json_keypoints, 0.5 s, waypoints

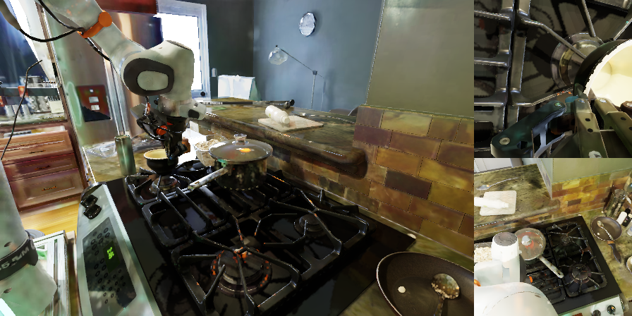R 401 165 113, -8 28 -96, -15 95 29, 4. Camera 170 -539 394, 53 77 -36, 82 -57 -1
{"arm": {"points": [409.9, 131.9, 227.5, 402.3, 153.9, 109.2, 398.8, 176.3, 116.0]}}

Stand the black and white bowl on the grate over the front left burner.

{"arm": {"points": [406.1, 132.1, 223.7, 402.1, 157.1, 105.9, 398.7, 176.2, 111.8]}}
